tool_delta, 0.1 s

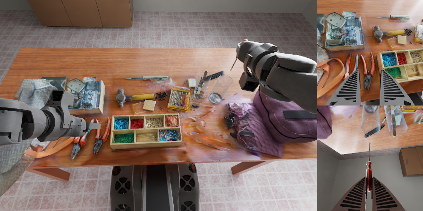R 331 417 515, 19 47 86, -98 -1 22, 14. L -242 602 268, 12 92 38, 99 -10 -7, 59. Camera 742, 3 85 52, 100 -3 0

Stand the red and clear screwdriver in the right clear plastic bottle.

R505501502500500500486 L500500500500500500501
